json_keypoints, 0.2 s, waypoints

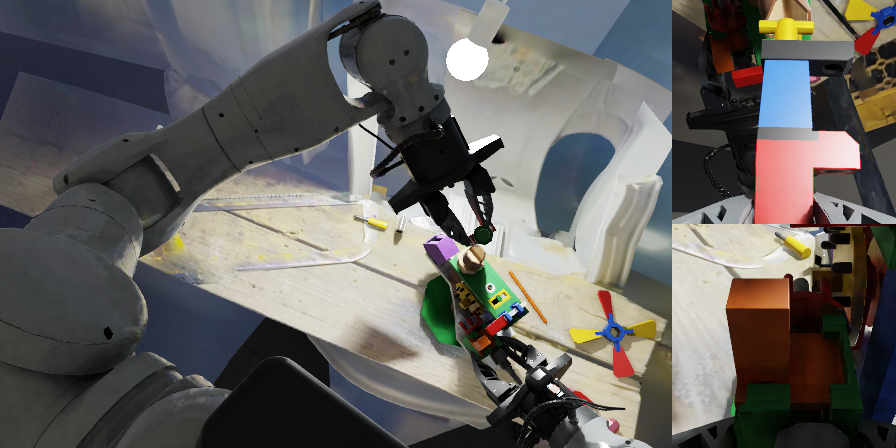R 300 -101 78, 27 82 -51, 95 -31 1, 36. L 362 17 297, -18 -74 -65, 90 -39 20, 20. Camera 78 26 972, 27 19 -94, 59 -81 0
{"right": {"points": [267.4, -199.0, 138.6, 273.3, -92.1, 77.5, 326.5, -109.5, 77.9]}, "left": {"points": [383.5, 106.2, 375.0, 380.2, 9.6, 301.2, 343.9, 25.3, 293.3]}}

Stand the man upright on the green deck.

{"right": {"points": [266.4, -197.9, 138.8, 290.5, -96.9, 77.9, 309.4, -103.4, 77.9]}, "left": {"points": [394.7, 39.7, 323.4, 370.1, -60.7, 261.6, 351.2, -54.2, 261.9]}}
